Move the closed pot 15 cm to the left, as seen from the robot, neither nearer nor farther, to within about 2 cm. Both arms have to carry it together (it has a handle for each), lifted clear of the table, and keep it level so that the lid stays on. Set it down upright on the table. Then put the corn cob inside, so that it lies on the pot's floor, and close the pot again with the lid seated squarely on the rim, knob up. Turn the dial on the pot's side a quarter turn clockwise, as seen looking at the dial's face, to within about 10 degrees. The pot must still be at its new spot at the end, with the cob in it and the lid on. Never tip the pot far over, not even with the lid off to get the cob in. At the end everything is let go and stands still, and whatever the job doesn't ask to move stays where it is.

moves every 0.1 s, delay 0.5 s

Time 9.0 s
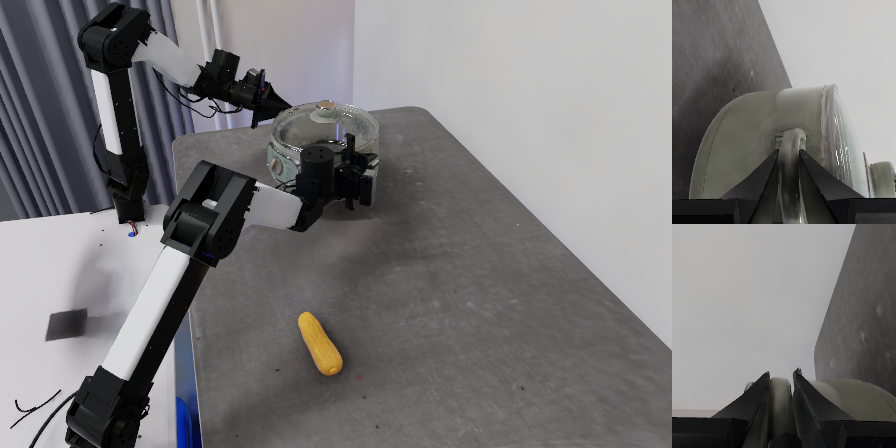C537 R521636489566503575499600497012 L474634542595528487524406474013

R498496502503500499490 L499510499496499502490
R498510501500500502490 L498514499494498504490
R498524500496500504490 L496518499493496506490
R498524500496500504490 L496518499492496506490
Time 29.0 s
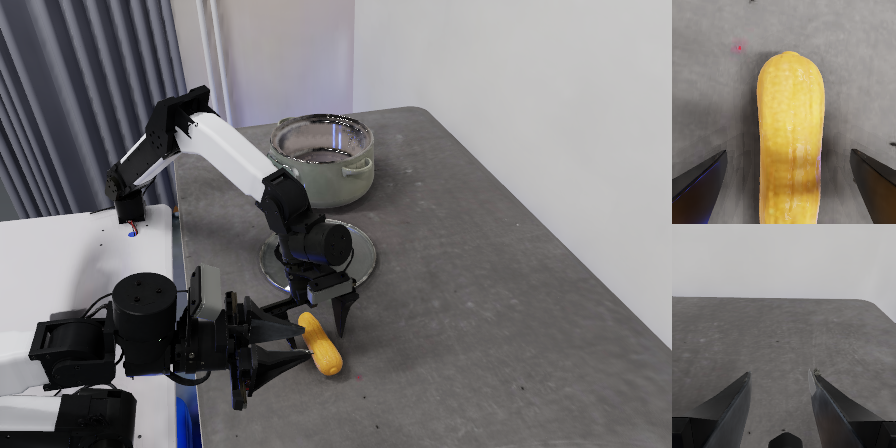C537 R491620352596521521521499402035 L492669389517592465411499455066

L501500500500499500465
L500501501500499500466
L499483504
L498464507
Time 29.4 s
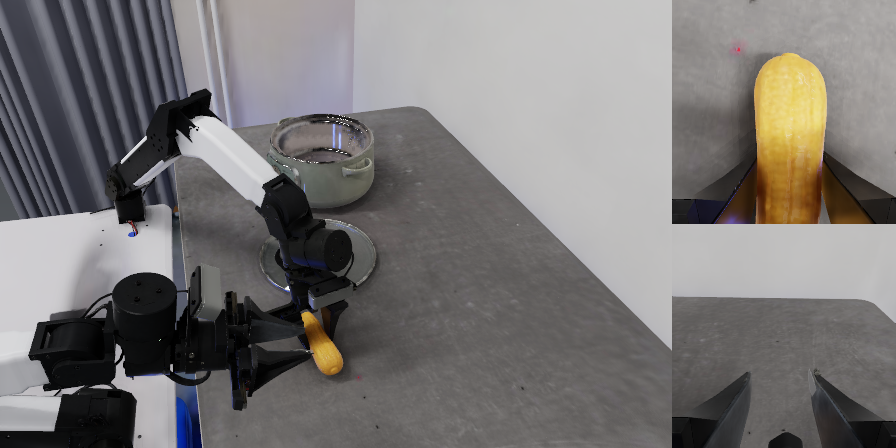C537 R491620352596521521521499402035 L493669389517592464411499454035

L497451513
L497450518
L496456523
L495458524
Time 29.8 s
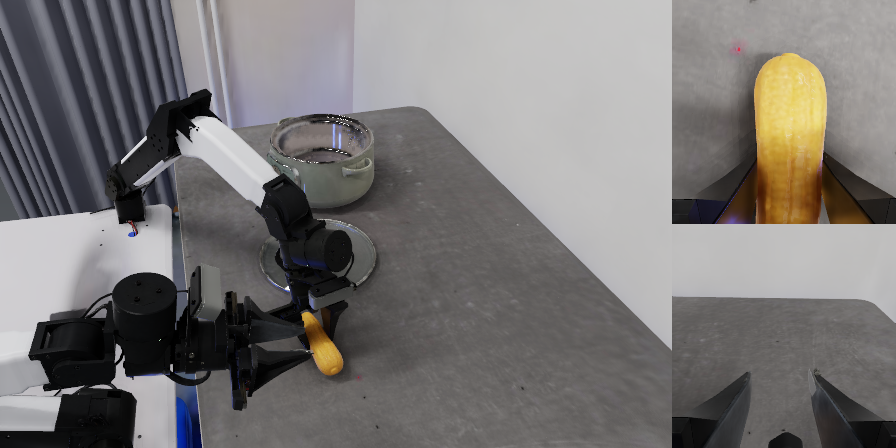C537 R491620352596521521521499402035 L492668389517592465411499454035

L496473515
L497489506
L498499500
hold
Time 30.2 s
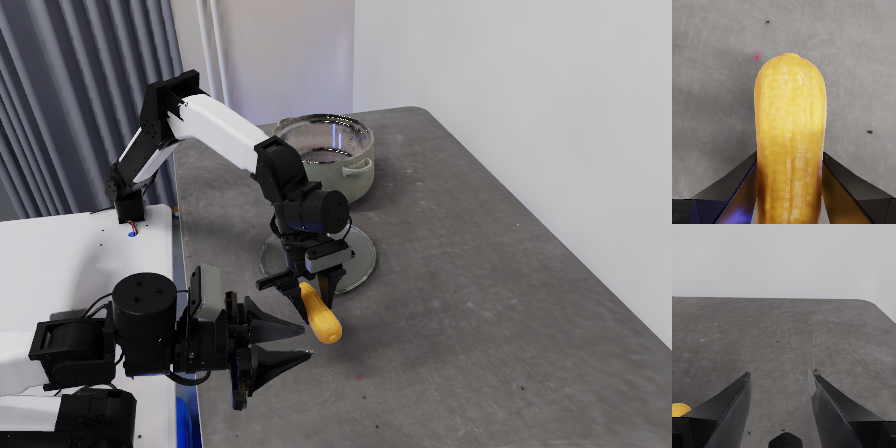C537 R491620352596521521521499402035 L492651395518592464412499452035

hold
hold
hold
hold
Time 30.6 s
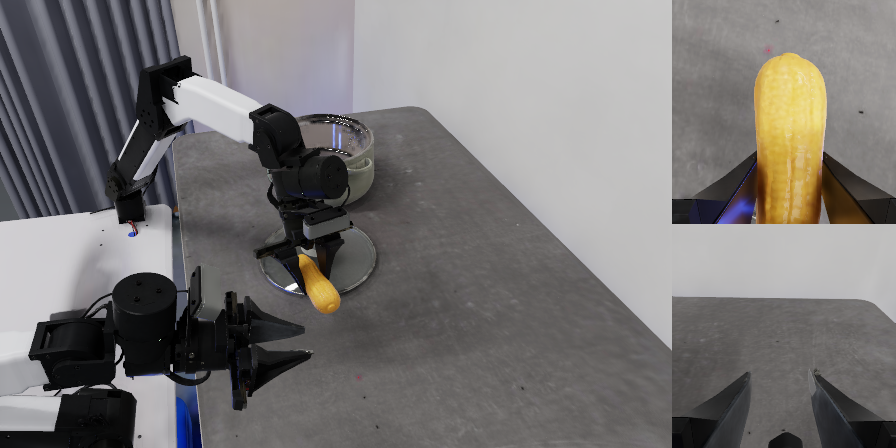C537 R491620352596521521521499402035 L491644398518592465412499452035

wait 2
L500497515501496501490
L500493530501491501490
L501487539500487501490
L505487528500489499490
L505489527500489499490
L502491531501488500490
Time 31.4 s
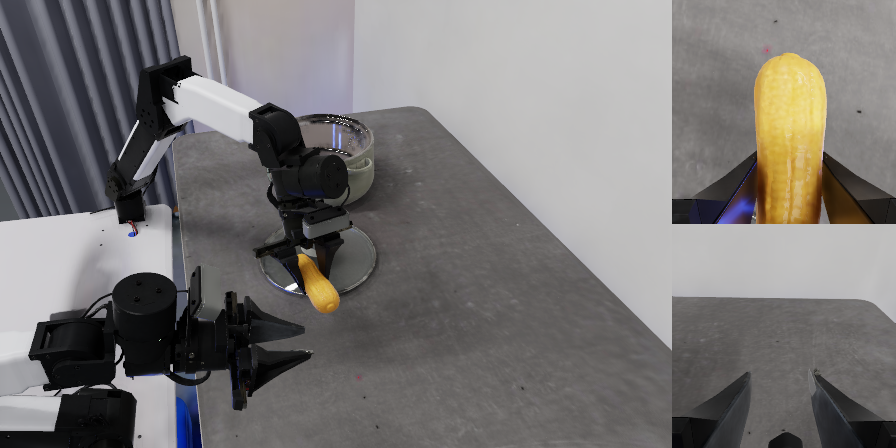C537 R491620352596521521521499402035 L490644399517592465412498452035

L503486540501486500490
L504489530501489499490
L502491529501489500490
L500491532501488501490
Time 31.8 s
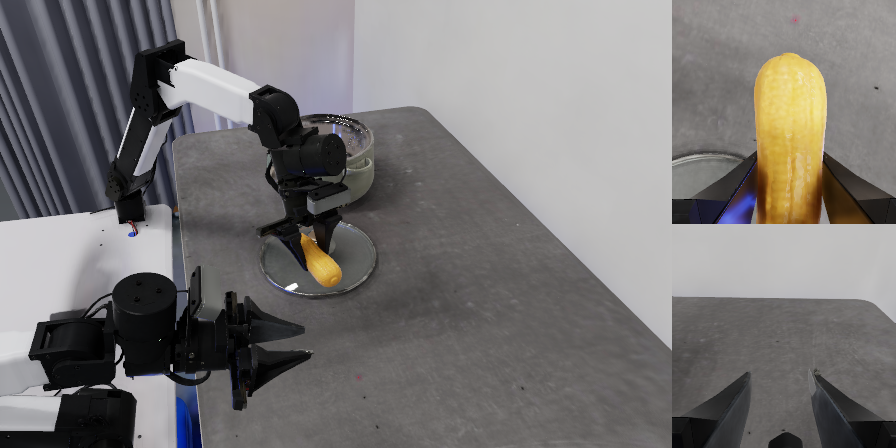C537 R491620352596521521521499402035 L490641410519593468418497442035

L502487541501485501490
L502489531501489500490
L501491530501489501490
L499491532501488501490
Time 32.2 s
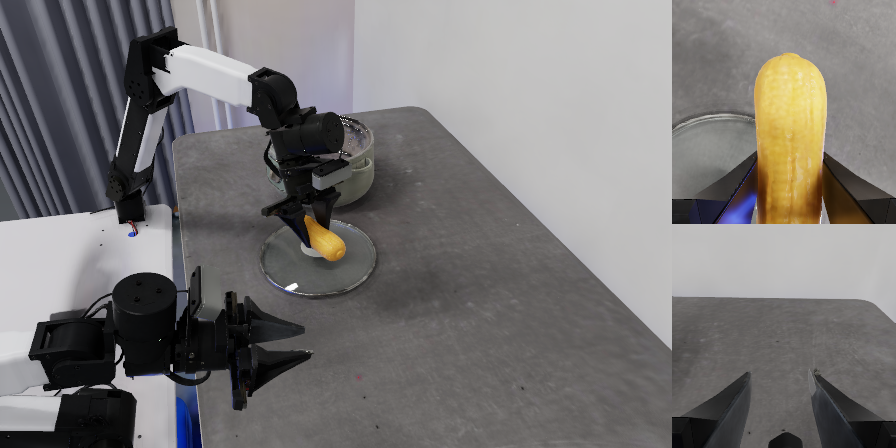C537 R491620352596521521521499402035 L491638422523593471427497432035

L500488541501486501490
L501490530501489500490
L500491530502489501490
L499491533502488501490
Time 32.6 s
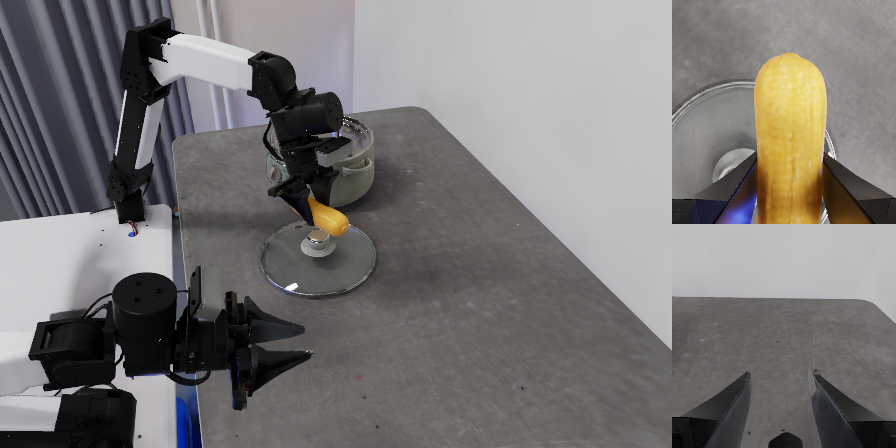C537 R491620352596521521521499402035 L492634433525594475437496422035

L500488542502486501490
L500490531501490500490
L499492529501490501490
L499491533501488501490
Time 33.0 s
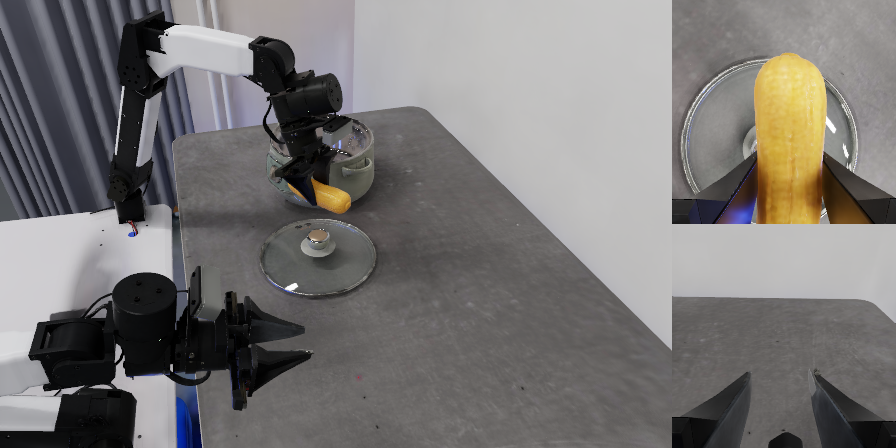C537 R491620352596521521521499402035 L492631444526594479449496414035

L500489541502485501490
L500491530502489500490
L499493530502490500490
L499494534501489501490
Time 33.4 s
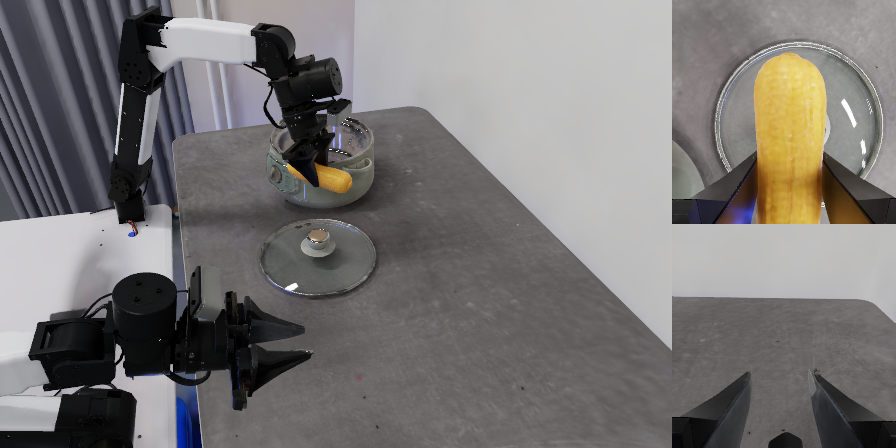C537 R491620352596521521521499402035 L492629456527595484461496408035

L499493542501486501490
L499495529501490500490
L499498528501490501490
L499498533502488501490
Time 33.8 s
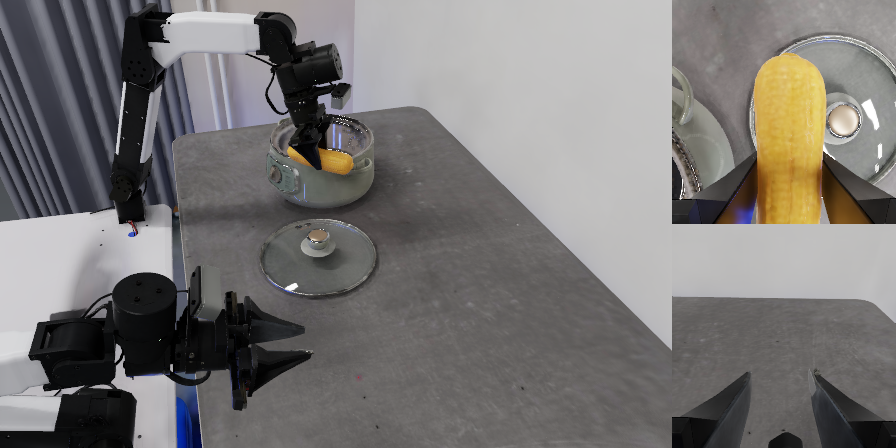C537 R491620352596521521521499402035 L493627468527596489474496403035

L499498542502485502490
L499499529502490502490
L499499529502490502490
L499499533501488501490
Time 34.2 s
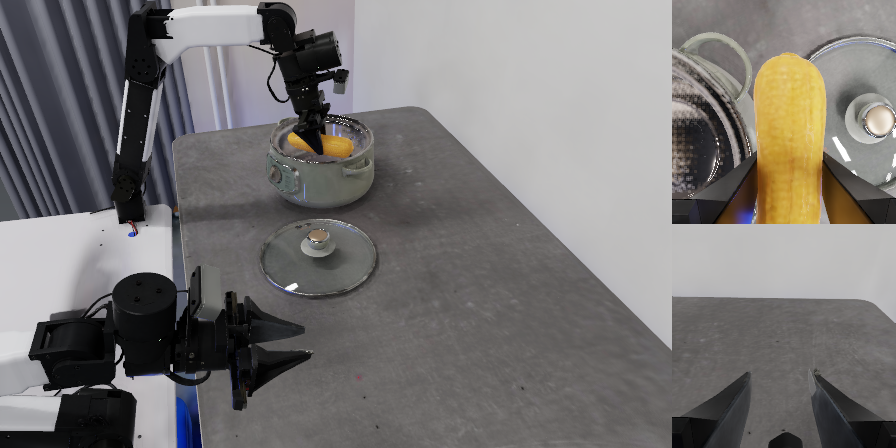C537 R491620352596521521521499402035 L493625480528596493487496401035

L498500542501485501490
L498500529501490501490
L499502528502490502490
L499505532502489502490
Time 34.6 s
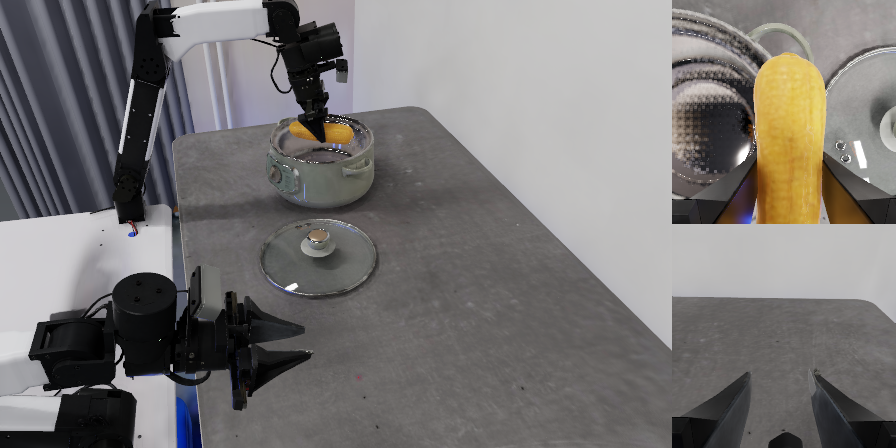C537 R491620352596521521521499402035 L493624491526596498501497400035

L498507542502486502490
L497504529502490502490
L498515515502494501490
L499528508501497501490
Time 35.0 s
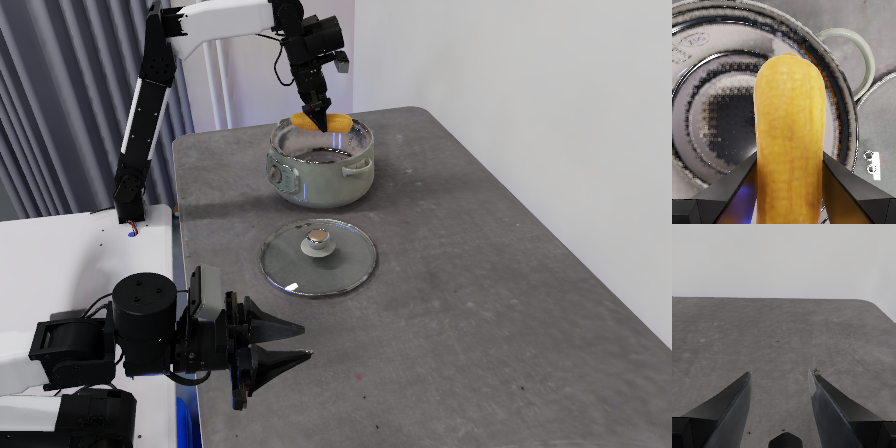C537 R491620352596521521521499402035 L494625503525597502515498401035

L501536510501497500490
L502519509502497498490
L502518507502498497490
L502524504502498497490
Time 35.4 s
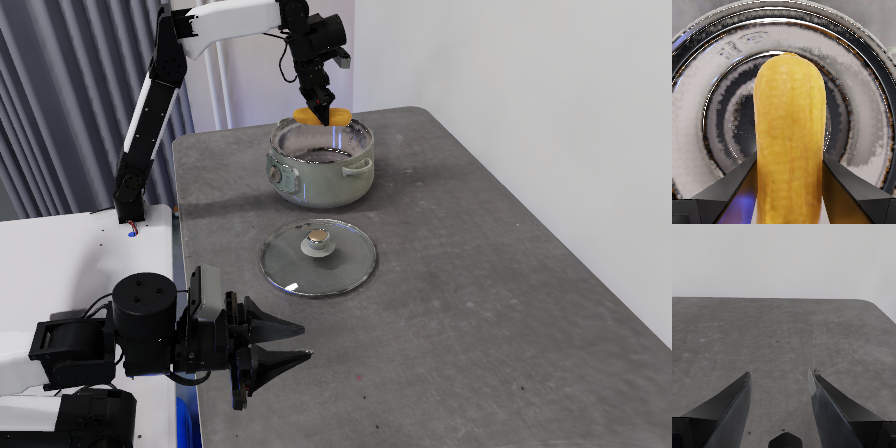C537 R491620352596521521521499402035 L493629514522597505527499404035

L502534504
L503521504502499498490
L503514504502499498490
L502515504
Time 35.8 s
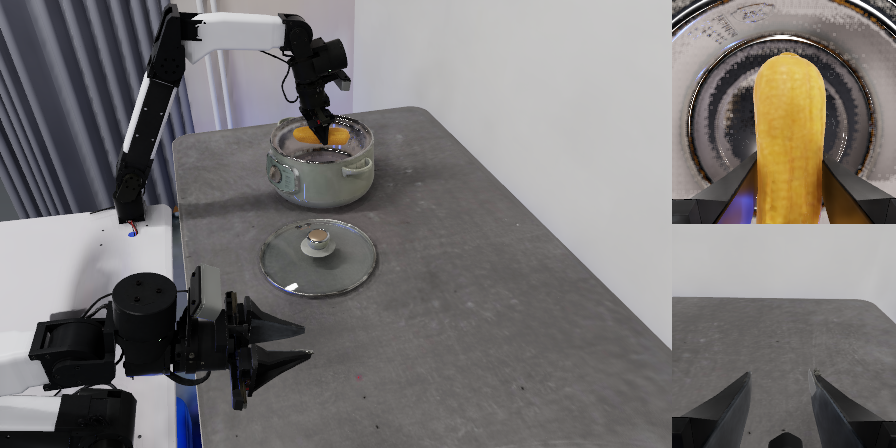C537 R491620352596521521521499402035 L493640515521598505529499404035

L500511503502499499526
L501504503502499499526
L501499503502499499521
L500498503
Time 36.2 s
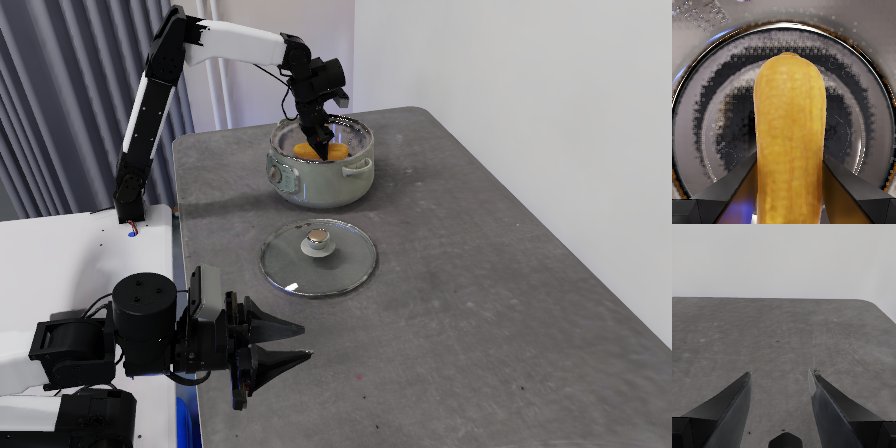C537 R491620352596521521521499402035 L493650515521598505529499404035

L500498503
L500498503
L500498503
L500474503
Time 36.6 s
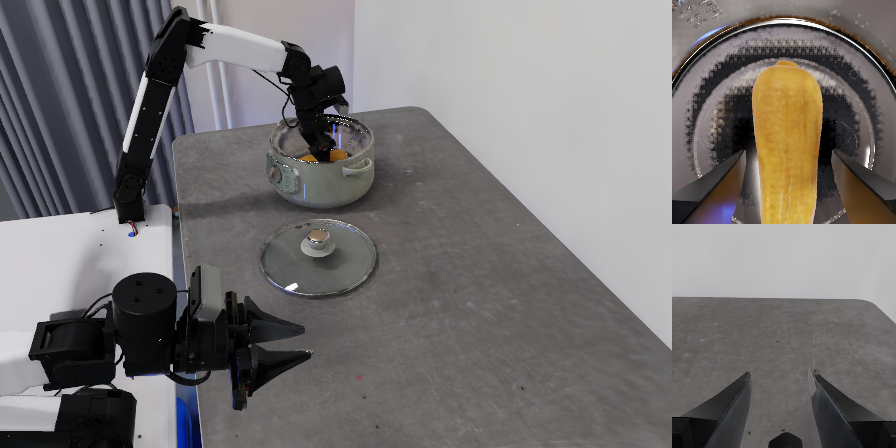C537 R491620352596521521521499402035 L493654515522597505529499404059

L500450503
L498438498501500499516
L493439493501501500516
L493445482501504499510
L493450473501506497500
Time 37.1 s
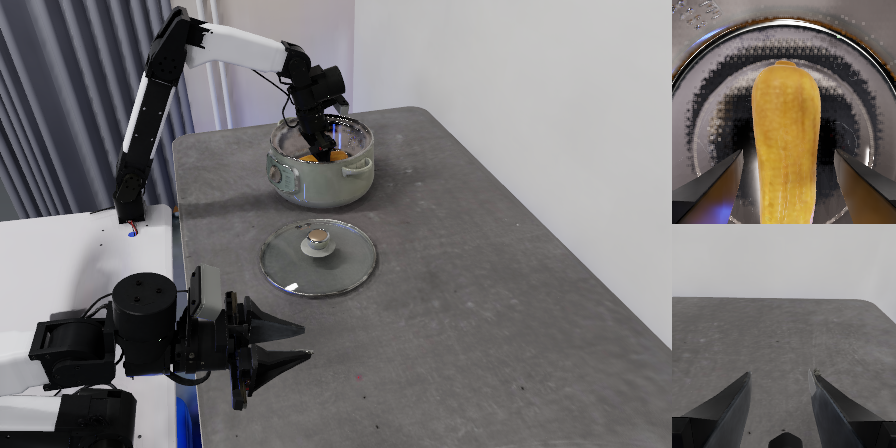C537 R491620352596521521521499402035 L493651516522597506529499404059

L494453468501507496500
L496451469502507495500
L496470482502504497500
L495492494
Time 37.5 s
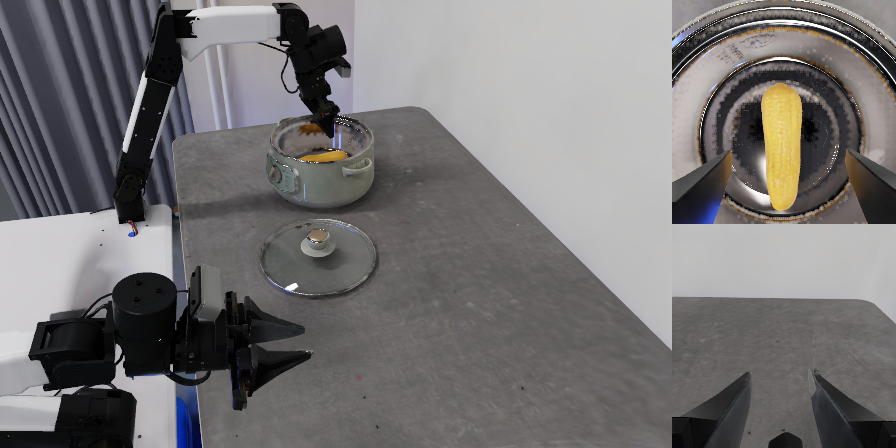C537 R491620352596521521521499402035 L495627514527596507527500404074

L496503502
L498501503
L498499503
L498499503
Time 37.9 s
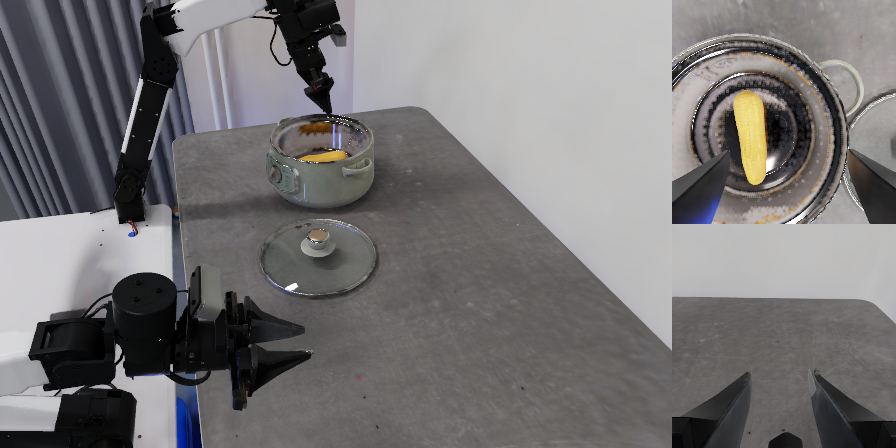C537 R491620352596521521521499402035 L495610502535594505517499401075

L498500503
L498500503
L498500503
L499499503
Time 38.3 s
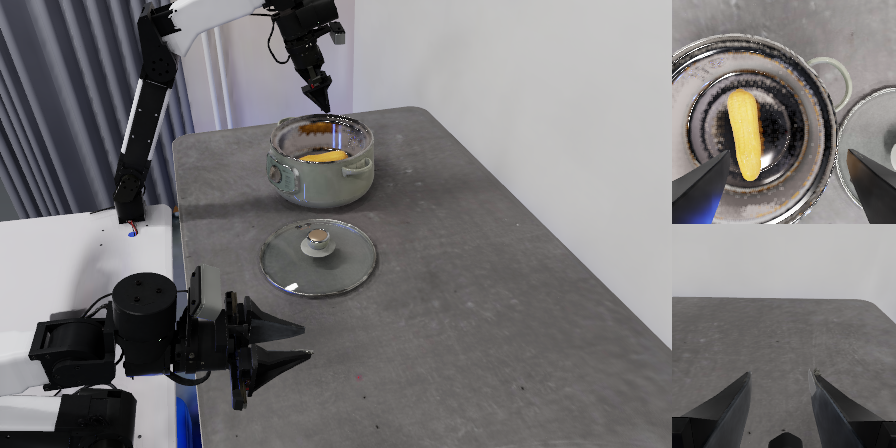C537 R491620352596521521521499402035 L494611501533594505517500401075

L499499503
L499499503
L499499503
L500500501
L503504494501501499500
L507509484500504499500
L511514473500508497500
L512518464501510496500
L511522457501511494500
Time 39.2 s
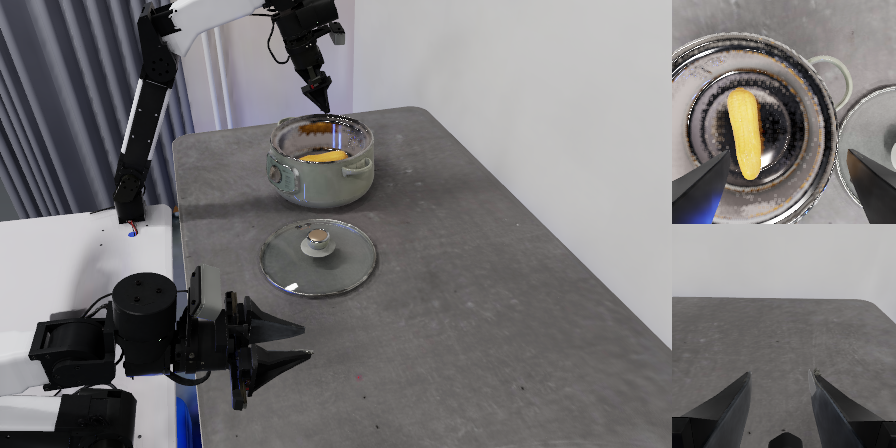C537 R491620352596521521521499402035 L494611502533594506517500401075

L508525452501512493500
L505528450500513493500
L500529449500513493500
L494530450500513492500
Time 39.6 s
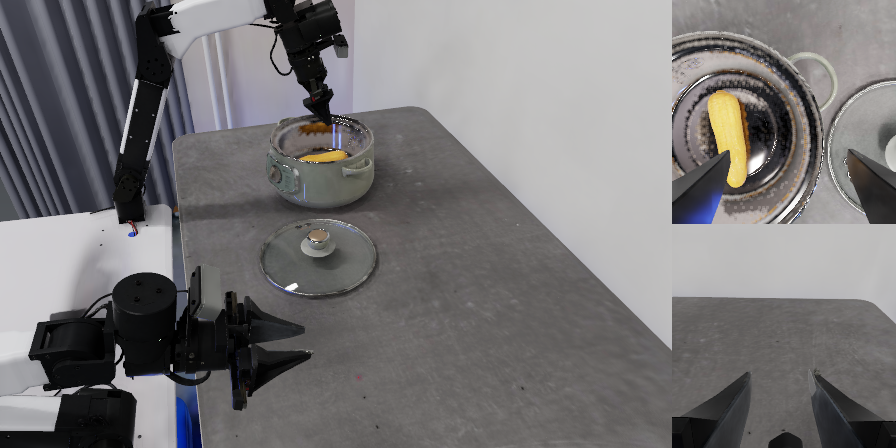C537 R491620352596521521521499402035 L496617493534594503509500400075

L490528452499513492500
L487525457499511492500
L486522463499510493500
L486518470499508494500
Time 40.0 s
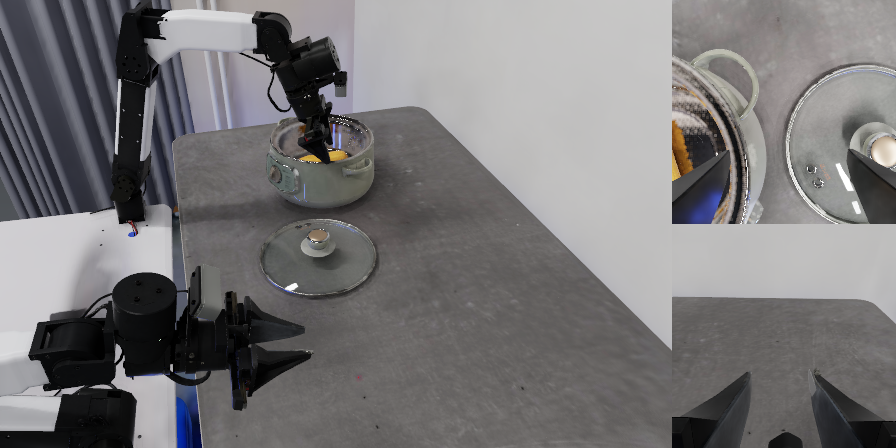C537 R491620352596521521521499402035 L496630473538592496491500400075

L490513479499506495500
L494506487499503496500
L499500495500501497500
L502497499
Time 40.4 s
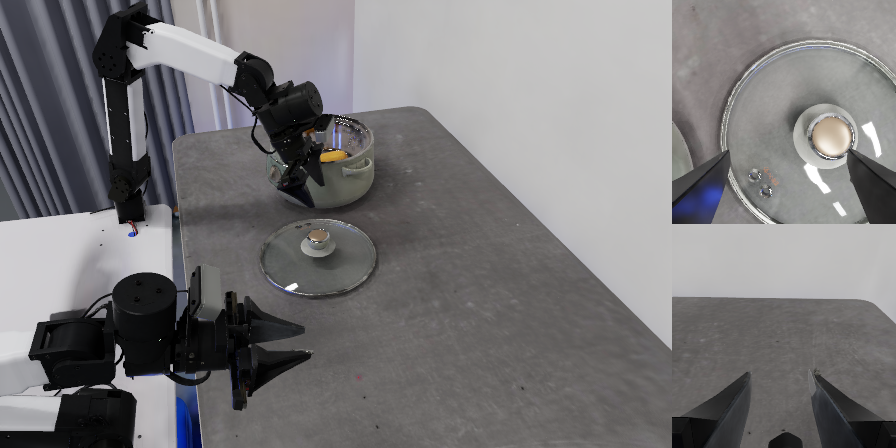C537 R491620352596521521521499402035 L489642456542590488474500403075

L502497501
L501497500
L501497500
L501497500
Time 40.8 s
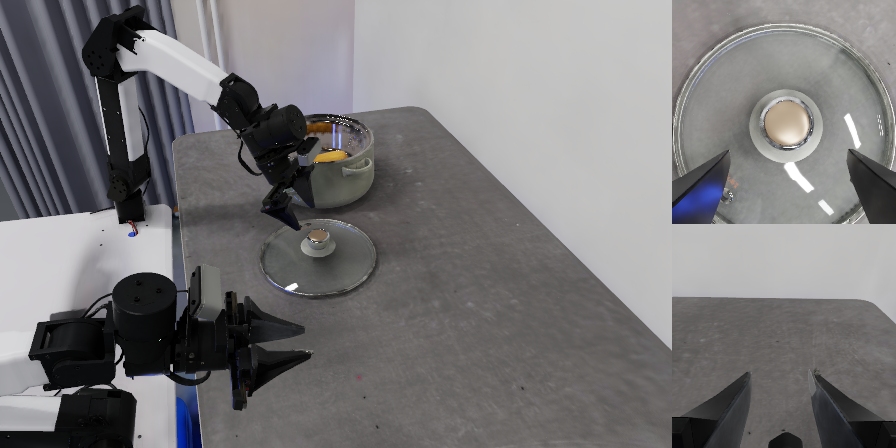C537 R491620352596521521521499402035 L485647450544589485468500405075

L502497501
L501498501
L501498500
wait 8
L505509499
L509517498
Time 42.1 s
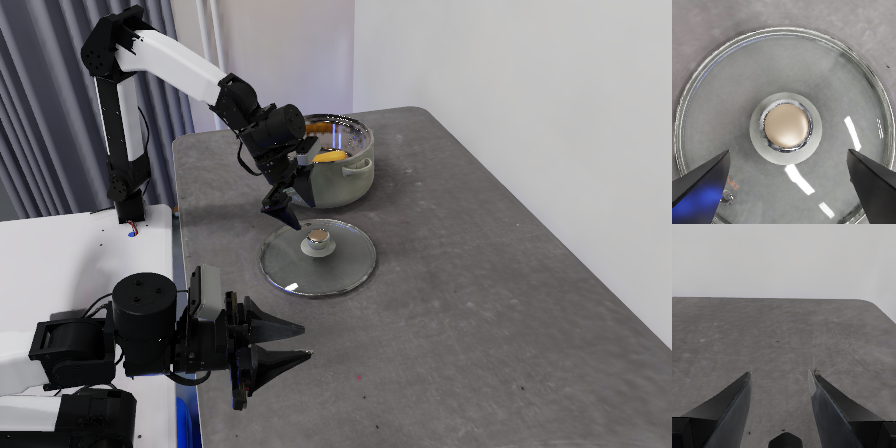C537 R491620352596521521521499402035 L485646450545588485468500405075

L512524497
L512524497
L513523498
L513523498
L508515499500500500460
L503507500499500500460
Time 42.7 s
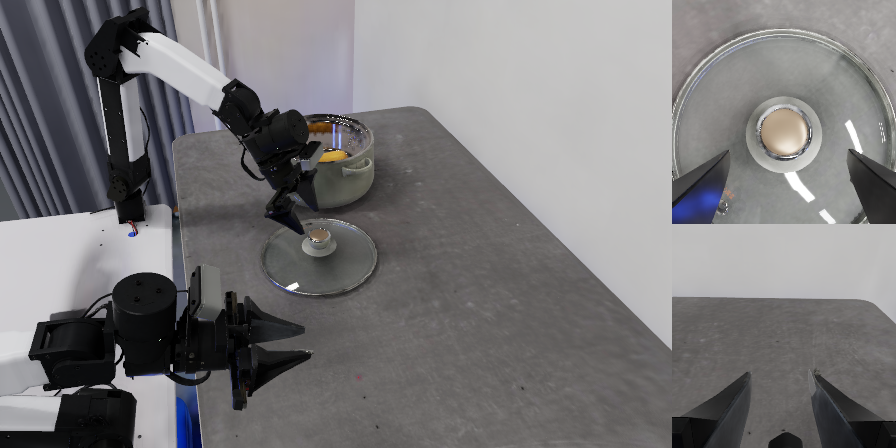C537 R491620352596521521521499402035 L488651449545588485469500405075

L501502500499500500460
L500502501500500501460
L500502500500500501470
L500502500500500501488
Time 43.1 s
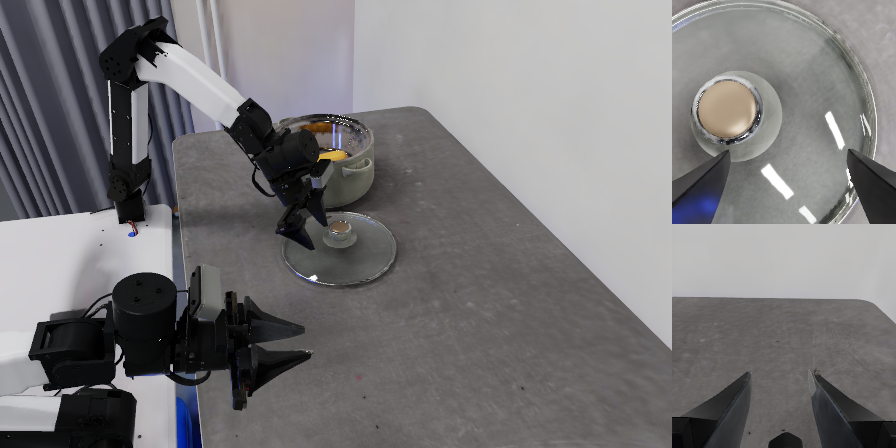C537 R491620352596521521521499402035 L492658448545588486469500405062

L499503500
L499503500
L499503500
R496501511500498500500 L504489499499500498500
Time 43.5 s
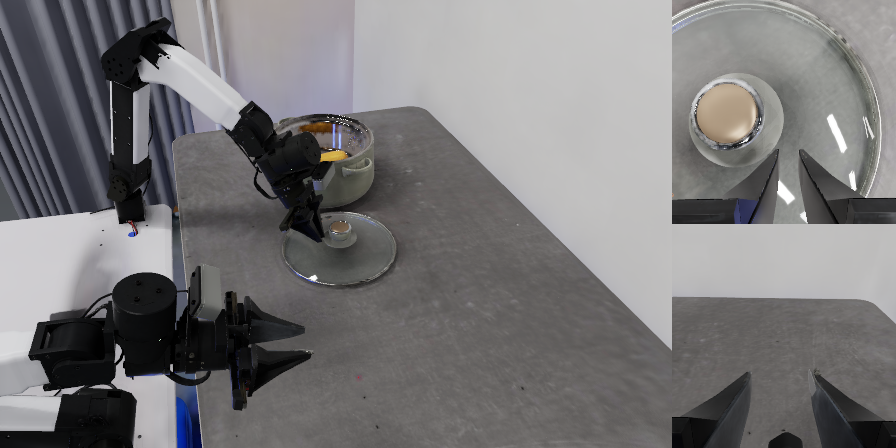C537 R491620352596521521521499402035 L492658448546587485469500405000

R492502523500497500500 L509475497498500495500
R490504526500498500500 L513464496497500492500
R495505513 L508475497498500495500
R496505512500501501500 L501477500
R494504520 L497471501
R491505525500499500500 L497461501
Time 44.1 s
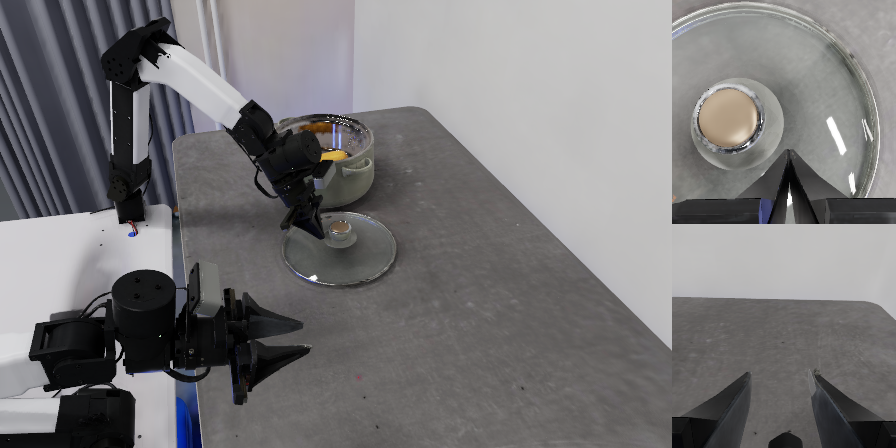C537 R489620358595520525526500403035 L494654448549586485469500405000

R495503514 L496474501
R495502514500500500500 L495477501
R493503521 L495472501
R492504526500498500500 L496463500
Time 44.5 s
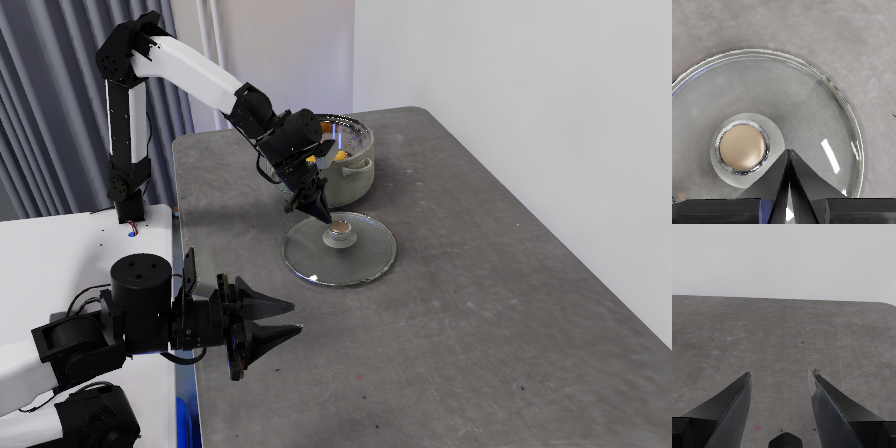C537 R487621366594521528529500404035 L497643447553583483469500405000

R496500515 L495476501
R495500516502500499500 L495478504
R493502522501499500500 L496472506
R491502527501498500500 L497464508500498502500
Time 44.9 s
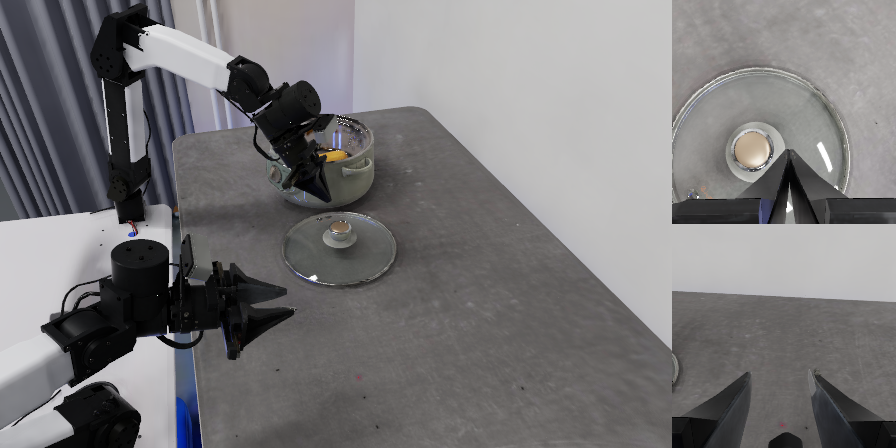C537 R483623374593522530532499405035 L497631447553583483469500405000

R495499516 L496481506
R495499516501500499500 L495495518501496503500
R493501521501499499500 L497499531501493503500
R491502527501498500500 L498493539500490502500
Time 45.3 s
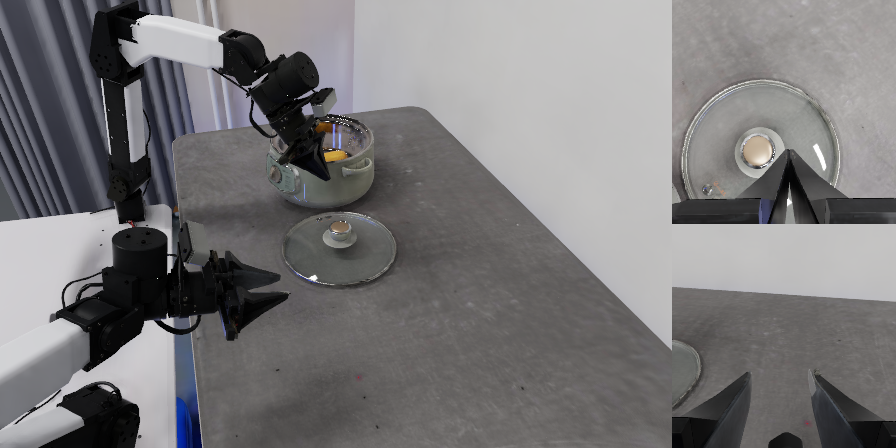C537 R481624382592522533534499406035 L496618448554582483470500405000

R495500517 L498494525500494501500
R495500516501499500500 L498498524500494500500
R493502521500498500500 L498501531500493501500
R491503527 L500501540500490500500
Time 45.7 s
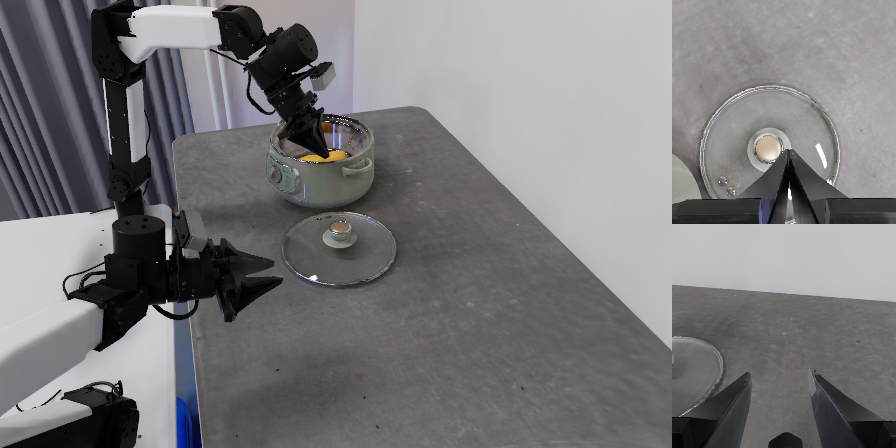C537 R478624391591521536537499407035 L496613454553584487475500403000

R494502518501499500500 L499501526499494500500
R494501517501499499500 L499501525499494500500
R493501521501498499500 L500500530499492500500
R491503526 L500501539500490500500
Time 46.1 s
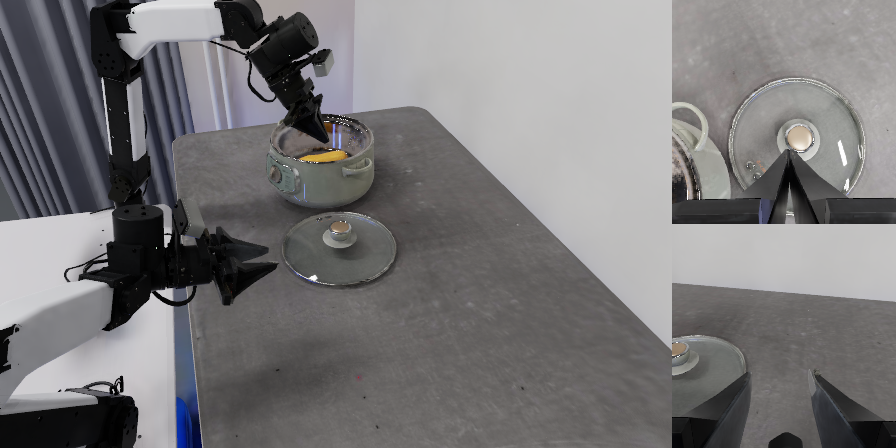C537 R475625399589522539540499408035 L496611466554584492485501401000

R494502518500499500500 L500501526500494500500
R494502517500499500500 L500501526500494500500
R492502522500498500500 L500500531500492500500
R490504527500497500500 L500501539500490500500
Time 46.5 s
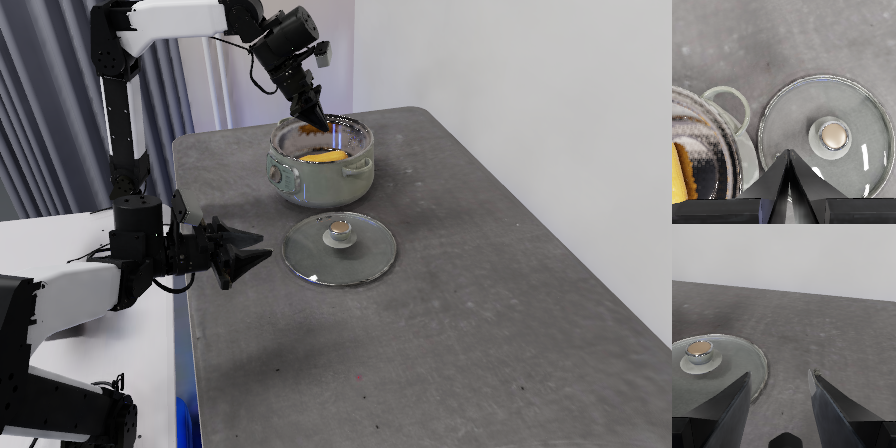C537 R472626407588521542543499410035 L496612478554584498496500400000

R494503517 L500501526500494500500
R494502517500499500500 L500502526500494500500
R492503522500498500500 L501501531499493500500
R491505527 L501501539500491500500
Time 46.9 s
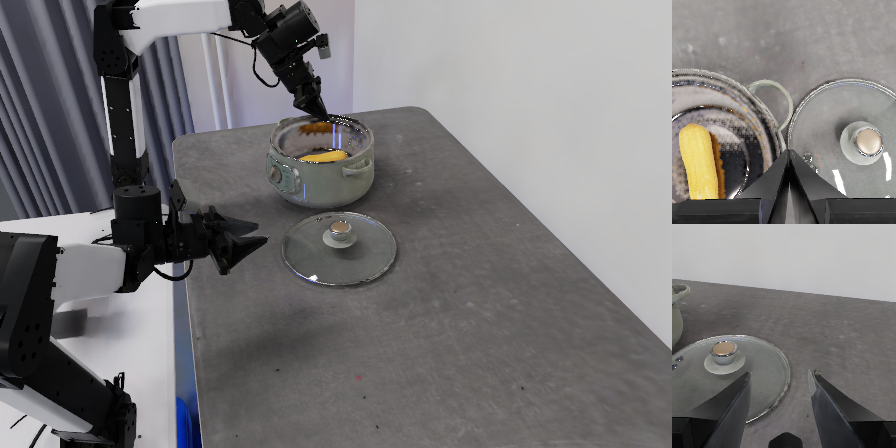C537 R469626416587521545546499411035 L495612489554584504507500400000

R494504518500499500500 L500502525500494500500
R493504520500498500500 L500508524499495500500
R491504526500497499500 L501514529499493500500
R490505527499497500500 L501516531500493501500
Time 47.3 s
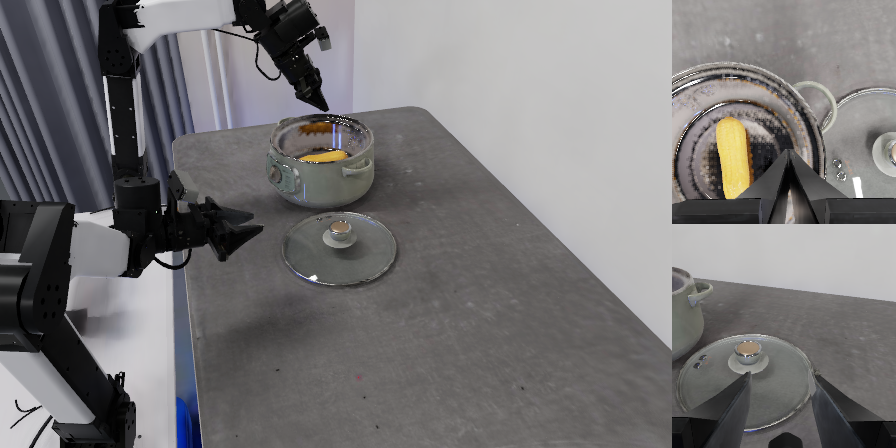C537 R467627424585521548549499413035 L495612501553584510517500402000

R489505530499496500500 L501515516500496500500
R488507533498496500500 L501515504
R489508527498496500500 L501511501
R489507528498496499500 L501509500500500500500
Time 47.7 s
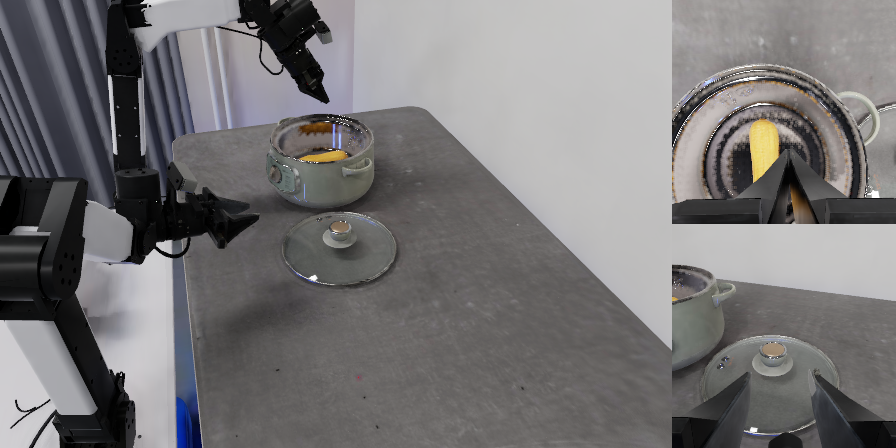C537 R464628433584521550551500414035 L495614513552584514527500404000

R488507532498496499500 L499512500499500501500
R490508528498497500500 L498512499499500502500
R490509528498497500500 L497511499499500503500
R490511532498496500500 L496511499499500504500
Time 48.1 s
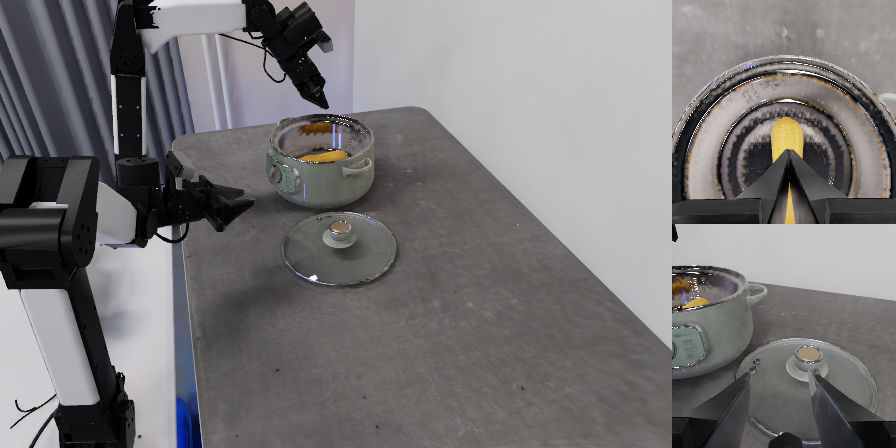C537 R460629445581521554555501417035 L495621517550585516530500405000

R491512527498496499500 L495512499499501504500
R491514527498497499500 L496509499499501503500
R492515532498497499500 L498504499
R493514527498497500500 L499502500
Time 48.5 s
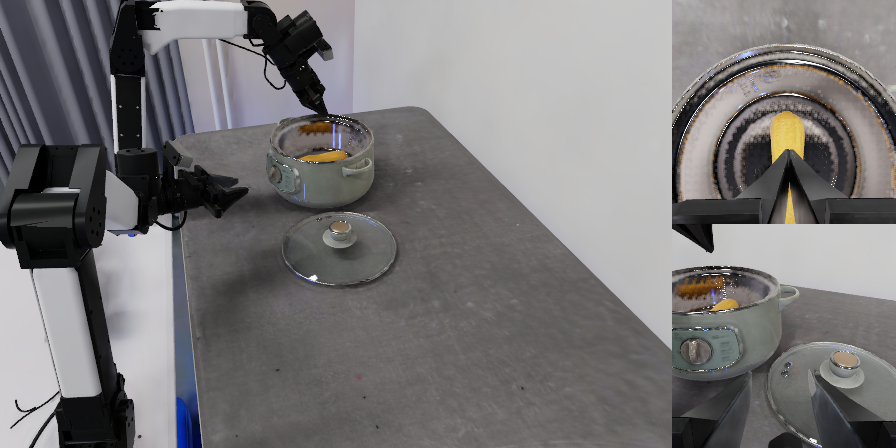C537 R456629456580521557558501418035 L494624517548586515530500405000

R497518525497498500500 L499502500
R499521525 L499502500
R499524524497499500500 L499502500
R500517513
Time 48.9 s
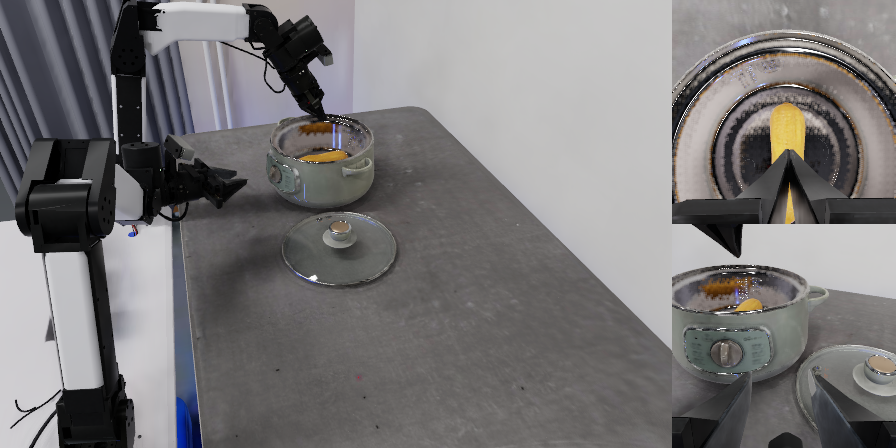C537 R454633468577520560561501421035 L493627516546587515530500405000

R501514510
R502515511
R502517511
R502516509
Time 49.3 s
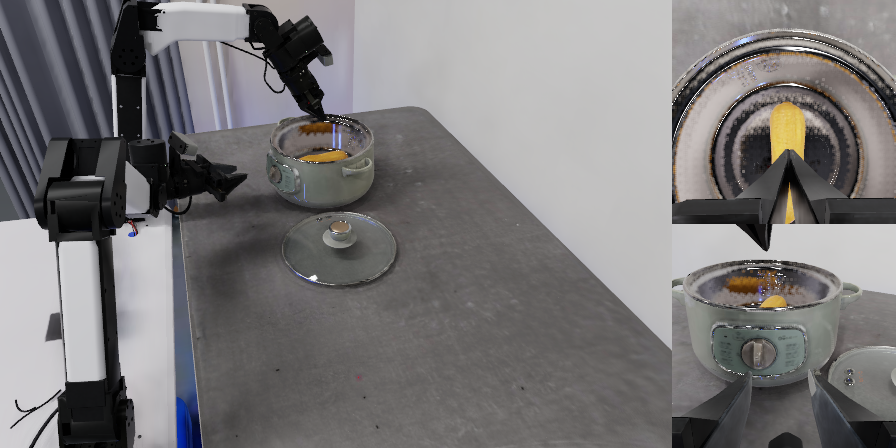C537 R452638478576521561563501422035 L493627516546588515530500405000

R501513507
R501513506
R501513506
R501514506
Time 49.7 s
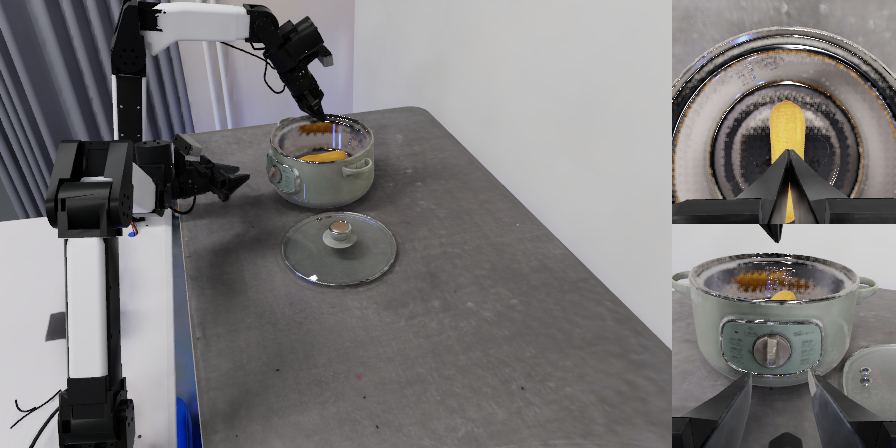C537 R453640482576521561563501422035 L493627516546588514530500405000

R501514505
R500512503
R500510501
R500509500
